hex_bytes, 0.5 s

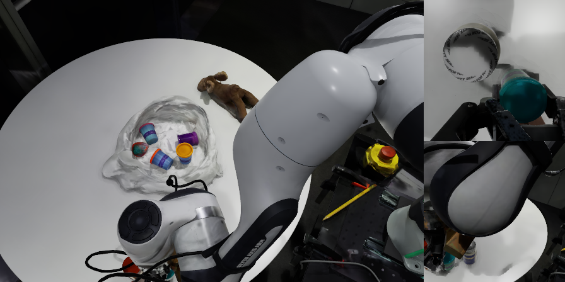R -113 827 171, 0 100 0, -18 0 -98, 50. Camera 866, 0 84 55, 100 0 0

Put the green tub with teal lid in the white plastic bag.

7F980065C8007F180DE19
